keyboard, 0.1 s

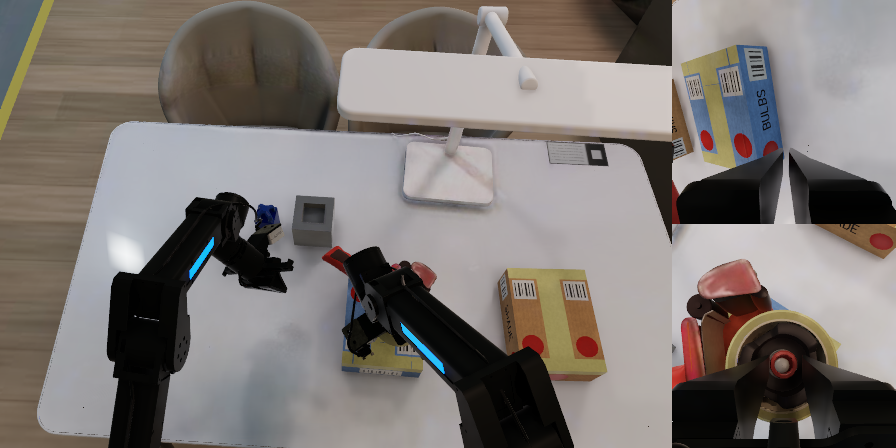R 117 891 317, 27 92 27, 48 11 -87, 23. L -112 948 387, 55 82 -17, -79 57 21, 0. Camera 1104, -1 87 49, 100 1 0

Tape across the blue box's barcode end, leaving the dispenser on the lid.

R> a2 r1 s1 i2 e8 j2 x23
